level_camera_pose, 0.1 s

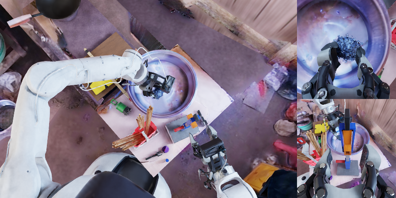R 179 851 81, -39 26 88, 91 0 40, 62. L 35 1057 279, 45 87 -20, -39 -1 -92, 34. Camera 1176, 0 97 23, 100 0 0
R545713270461526588591500540062 L509764320545587480461499408034

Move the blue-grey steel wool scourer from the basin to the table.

R545713270461526588591500540063 L500756321547586478457500410000
